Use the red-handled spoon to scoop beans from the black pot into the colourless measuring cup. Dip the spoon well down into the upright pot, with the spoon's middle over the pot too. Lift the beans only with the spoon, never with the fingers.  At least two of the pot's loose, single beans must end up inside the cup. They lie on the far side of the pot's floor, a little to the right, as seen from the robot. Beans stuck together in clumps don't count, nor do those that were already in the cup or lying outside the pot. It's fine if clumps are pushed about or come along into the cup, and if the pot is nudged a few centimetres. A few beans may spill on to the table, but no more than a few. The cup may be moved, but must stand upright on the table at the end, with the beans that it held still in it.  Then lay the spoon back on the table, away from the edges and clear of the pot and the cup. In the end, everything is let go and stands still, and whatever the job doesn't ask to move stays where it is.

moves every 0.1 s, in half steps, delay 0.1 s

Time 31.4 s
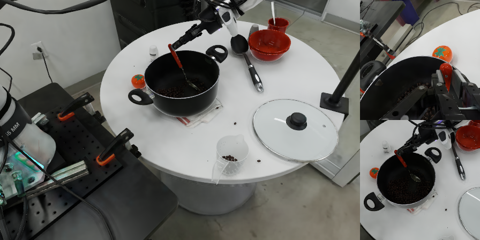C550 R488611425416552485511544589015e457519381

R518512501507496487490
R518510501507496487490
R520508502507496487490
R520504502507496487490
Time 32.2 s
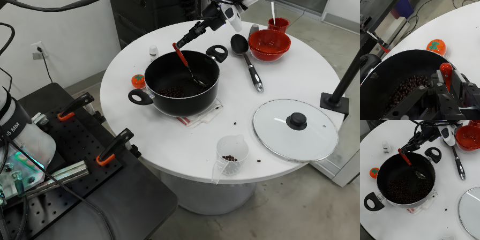C550 R492611427419557486514541590014e457517381

R520500502507496487490
R518500499509496485490
R516500499510496481490
R512502499510498477490
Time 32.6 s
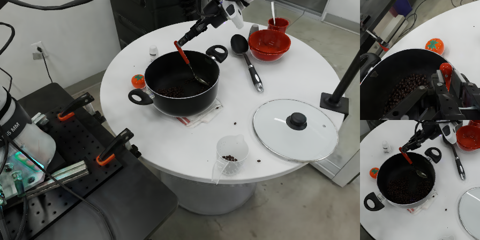C550 R493610428420559487515540591014e456516381

R506502500510500473490
R504502502508504471490
R502502506509508469490
R499500508507514468490
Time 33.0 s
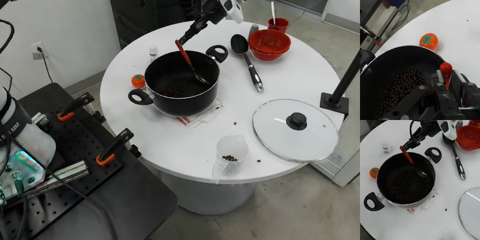C550 R494610430426566489520537591014e452510383

R497498510505518468490
R497496510502522470490
R497492512500524470490
R499490512502526470490
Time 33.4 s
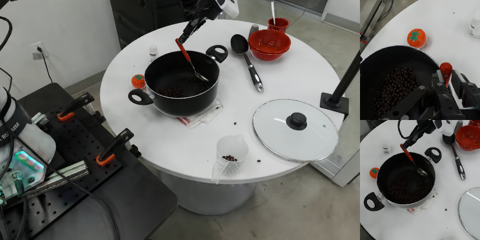C550 R495610433434575496532533589014e445502385

R499490510502528470490
R499490508505528468490
R499488508505528466490
R496490506509526465490e429418484
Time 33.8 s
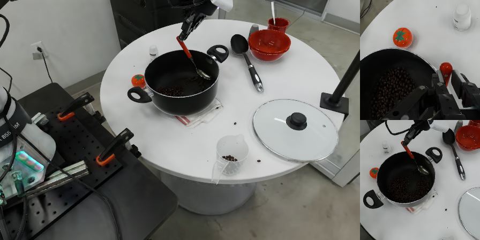C550 R496610436445583503547528584014e438495386

R494490503511524463490e427418480
R483494493515518459490
R475496482517510459490
R472496476515504463490
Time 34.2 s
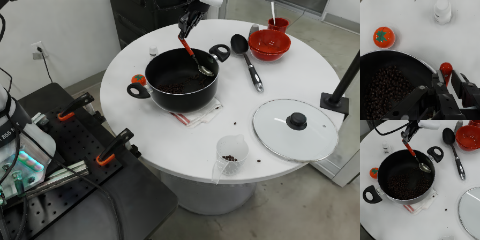C550 R497610440461591512560515579014e429487385

R468494471515498469490
R471496467514496473490
R473498466512496475490
R473498466512496475490
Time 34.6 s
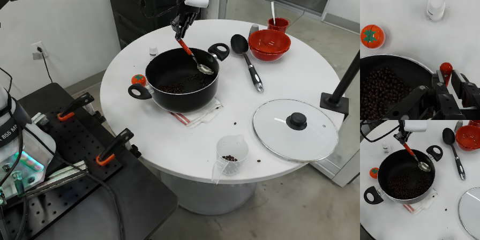C550 R494610439474595519563502578014e421481383

R475498466510494475490
R479494468508494481490
R482492470505494486490
R488490473503494490490
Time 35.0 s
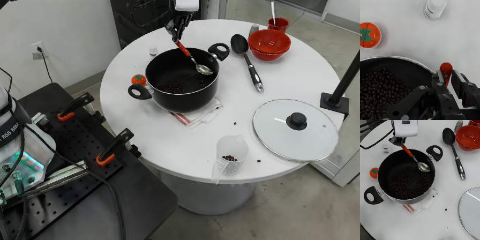C550 R491611438483596523563493577014e417477381

R494490475503494492490
R496490476503492492490
R498490478503492492490
R496492480502494494490
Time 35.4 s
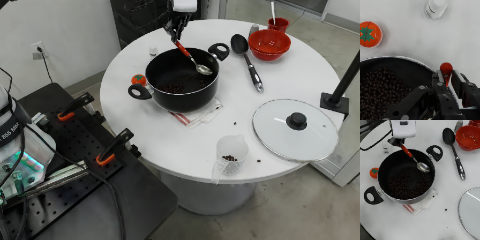C550 R491611437484596523563492578014e416476380

R495492486
R497496492
R498498496
hold
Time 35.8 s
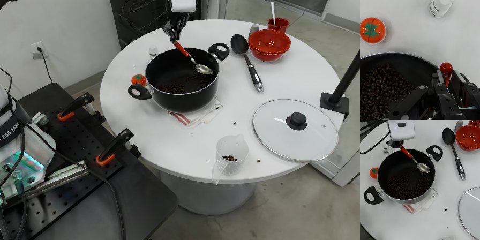C550 R490610435485596524561490579014e415474379

R504502502
R504502502
R504502502
R504502502
R504502502
R504502502
R504502502
R504502502
R504502502
R504502504
R504504502
R502504502
R502504500
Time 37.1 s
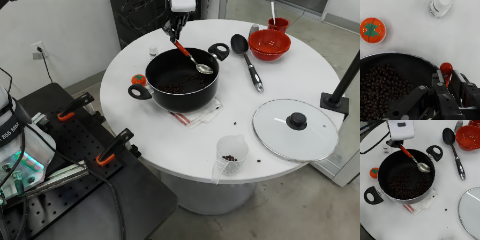C550 R490610435486596524561489579014e415474378

R502504500
hold
hold
hold
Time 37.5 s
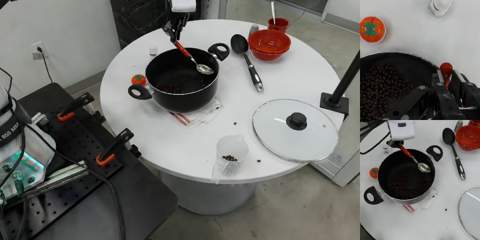C550 R491610435486596524560489579014e415474379

hold
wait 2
R488494497495498514490
R480488496492494525490
R475482492487488537490
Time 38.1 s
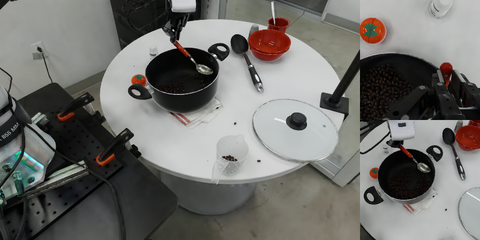C550 R489610435483596523561491579014e416475379

R477478488484486543490
R479480486482486545490
R481482488482486545490
R483488491480484545490
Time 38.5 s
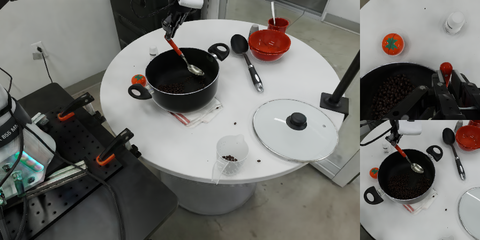C550 R485606435462591517556507583014e421477380

R483494493480482545490
R489500491478476544490
R497502488478472542490
R507504485479468538490
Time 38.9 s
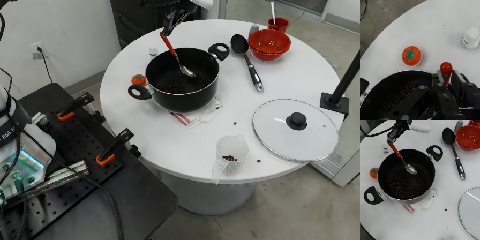C550 R482604434442581507545524586014e429484382

R515506483481466537490
R520506482481462535490
R524506482483460535490
R526506482485460533490
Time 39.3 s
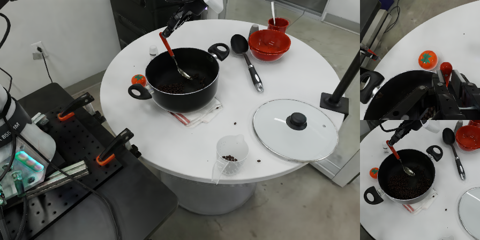C550 R482604432428568492527538589014e440496385

R529508484487460531490
R525508486490470521490
R523506490495478512490
R517502491496486506490
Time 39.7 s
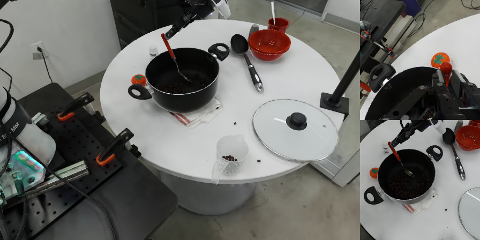C550 R483605430420557479508545589014e451511385

R513494493498488502490
R508490495498490502490
R509490493498492502490
R507492493
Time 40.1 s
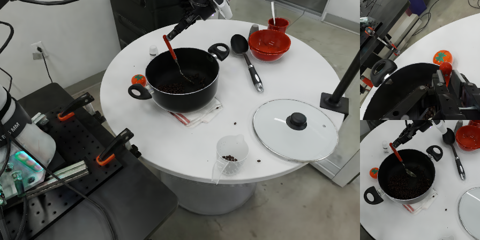C550 R484605430421556475504546589014e453516384

R504498494
R502502496
hold
hold
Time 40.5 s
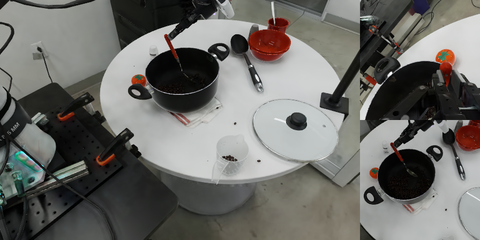C550 R486605429421555473502546589014e454517384

hold
hold
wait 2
Re513478483
Re533468463
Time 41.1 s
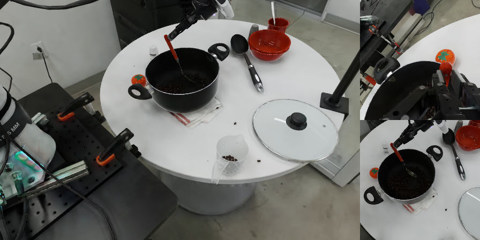C550 R485605429421554472501546589014e455518383

R500496504e551460444
R505490508504508498490
R505488506504508498490
R498496502
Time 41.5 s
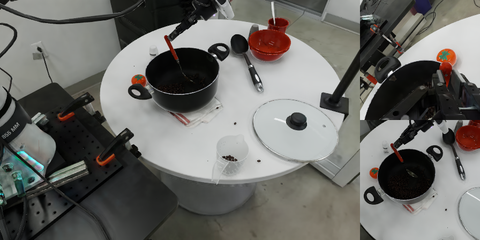C550 R486605429420554473501546589014e460516378

R488504501
R484508503496496498490
R488506501
R498502498
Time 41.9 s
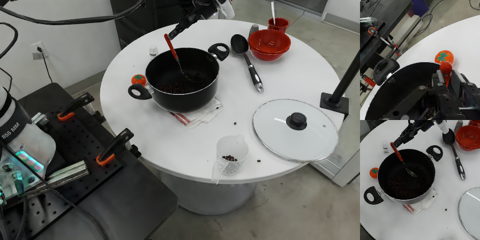C550 R485605430420554474503546589014e461513376

R504500496
R508498497
R506498497
R506498498
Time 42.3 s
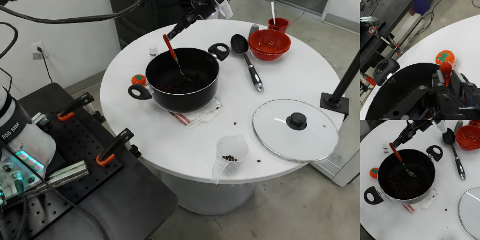C550 R484605430421555473502547588014e461513376

R504500498
hold
hold
hold
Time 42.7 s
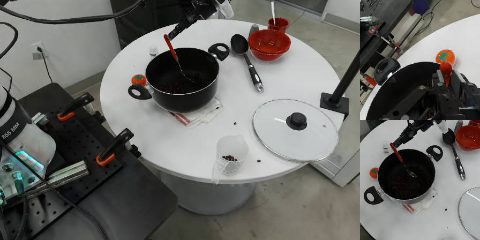C550 R485605429421555474503547588014e461513376

hold
R493486517493498485490
R485472535486498471490
R478458550482496456490
R469448556478494450490
R467448558478494446490
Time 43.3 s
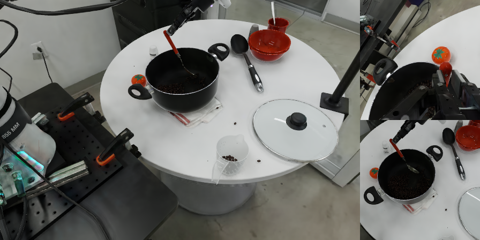C550 R484602435428563471509551586014e457508379

R471454556481494444490
R479470555488494445490
R486482553492492445490
R496502554500488450490
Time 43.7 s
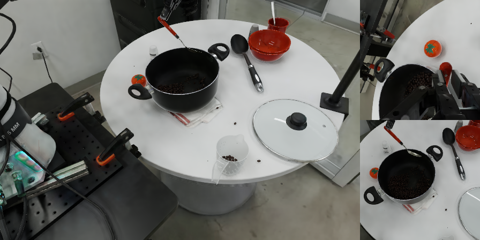C550 R480595446449578463521553582014e445499384

R499518556504486452490
R507540557510484457490
R513558557513482461490
R511550539510484473490
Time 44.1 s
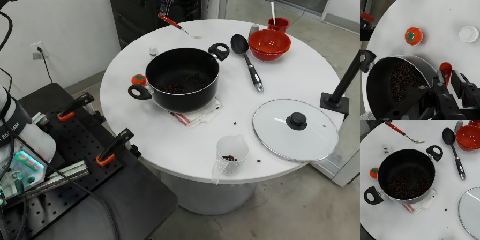C550 R481598456472589463527544586014e436495387

R513558535510484477490
R519566540512482477490
R521572542512482477490
R520582546512480477490
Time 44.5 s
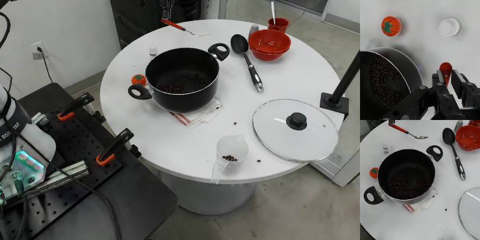C550 R482605463486594468526534590014e432495389

R518588550512478477490
R520588550514478477490
R520590552514478477490
R522590552516478475490
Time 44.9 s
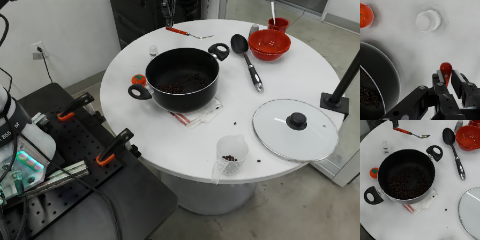C550 R485617470499597475522524595014e429499392

R520578546514480477490
R520580546516478477490
R520580548516478477490
R517564538514482481490
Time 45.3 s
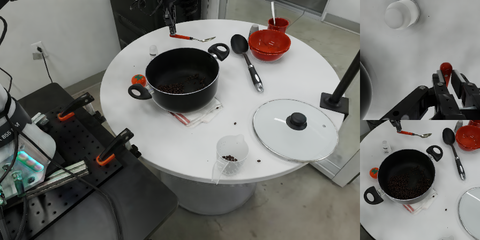C550 R487628477512598485515513598013e428505395

R515562535514482481490
R515554533514484481490
R513550531511484483490
R508540523507488487490
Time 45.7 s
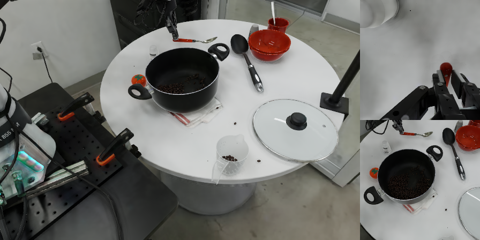C550 R490636483521598494509504600013e426510397

R505538514505492490490
R503536508500496494490
R503534506
R503530506
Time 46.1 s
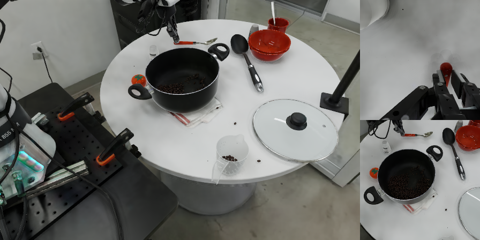C550 R490640484524597497506501600013e426513397

R503530510
R503532512
R503532512
R503530512
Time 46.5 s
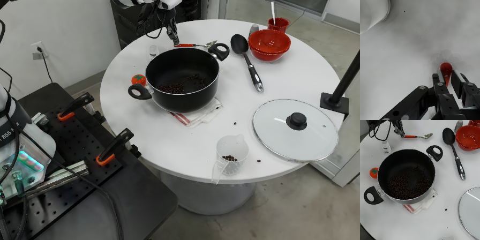C550 R490642483524597497506502600013e426515398

R505528512
R505524512
R505520512
R505516512
